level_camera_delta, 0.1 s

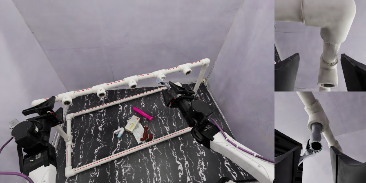R 133 471 446, -29 -6 96, -43 90 -7, 52. L -376 480 364, -31 7 95, -4 -100 6, 73. Camera 844, -2 74 67, 100 3 0

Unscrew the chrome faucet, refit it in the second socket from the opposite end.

R493498509500497500498 L497481510505499503499
